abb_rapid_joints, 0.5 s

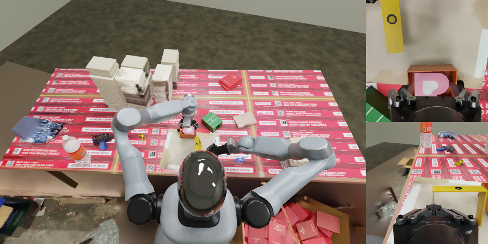R joints -131 -37 65 107 69 20 -30, 376 -24 70, 2 88 -47, 100 -1 2, 3. L joints 129 72 -90 -81 1 -34 59, 549 40 75, 12 -1 -99, 9 100 0, 80. Camera -154 36 1192, 56 3 -83, 3 -100 -2
T_ROB_R: MoveAbsJ [-131.2,-37.1,65.2,107.2,68.6,20.3,-29.5], vmax, fine, tool0;
T_ROB_R: g_MoveTo 2.8;
T_ROB_L: MoveAbsJ [129.4,71.9,-89.5,-81.0,1.4,-34.1,58.9], vmax, fine, tool0;
T_ROB_L: g_MoveTo 80.4;

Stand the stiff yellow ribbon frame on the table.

T_ROB_R: MoveAbsJ [-141.2,-40.9,68.8,105.5,69.3,30.6,-24.0], vmax, fine, tool0;
T_ROB_R: g_MoveTo 0.0;
T_ROB_L: g_MoveTo 79.8;
